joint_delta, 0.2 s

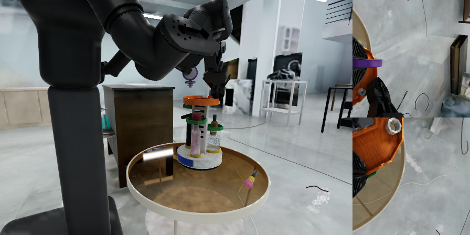R joints -28 -23 23 -119 -28 89 11, 502 -101 306, 49 38 -79, 63 -78 1, 3. L joints -10 28 -10 -140 73 68 30, 437 47 415, 68 -56 -47, -54 -82 19, 10. Camera -2 -698 377, 44 87 -21, 89 -45 1

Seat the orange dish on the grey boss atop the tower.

R500500500500500500500497 L446398462529554559675490
